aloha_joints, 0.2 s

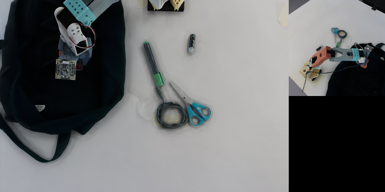R joints 47 37 -27 67 -39, 196 -217 37, 15 -16 -98, -2 99 -17, 28. Camera 388 -14 530, -22 -6 -97, -6 100 -5
[0.816, 0.643, -0.476, 1.174, -0.686, 0.20]

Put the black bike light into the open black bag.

[0.814, 0.670, -0.499, 1.169, -0.688, 0.33]
